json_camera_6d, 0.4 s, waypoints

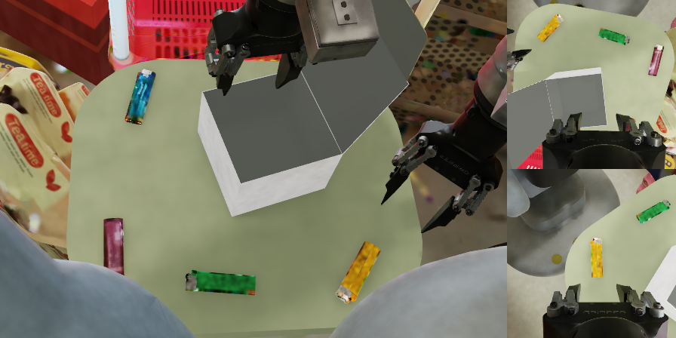R 172 49 709, -34 61 72, -82 -56 9, 53. L -1 -79 599, -15 32 94, -97 15 -21, 51. Camera 1207, 14 -46 -88
{"right": {"position": [0.172, 0.049, 0.709], "rotation": [-0.457, 0.559, -0.692, -0.822, -0.563, 0.088], "gripper": 0.053}, "left": {"position": [-0.001, -0.079, 0.599], "rotation": [0.211, 0.935, -0.284, -0.965, 0.154, -0.211], "gripper": 0.051}}

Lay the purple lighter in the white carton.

{"right": {"position": [0.130, 0.106, 0.723], "rotation": [-0.330, 0.750, -0.574, -0.928, -0.370, 0.051], "gripper": 0.052}, "left": {"position": [-0.073, 0.003, 0.647], "rotation": [0.153, 0.912, -0.380, -0.978, 0.085, -0.188], "gripper": 0.052}}
